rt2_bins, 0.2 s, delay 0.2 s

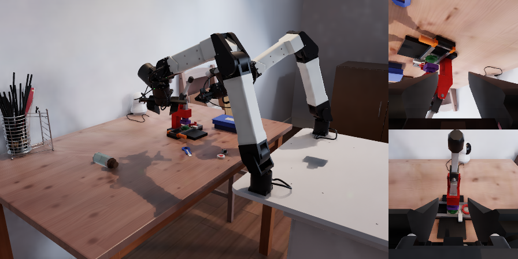R 411 11 175, 91 -7 -42, -7 -100 3, 47. L 454 188 145, 39 -54 -74, 84 53 5, 38. Camera -343 1109 502, 55 -77 -33, -81 -58 1

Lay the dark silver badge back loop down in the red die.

0 128 128 128 128 127 128 117 128 128 128 128 128 128 143
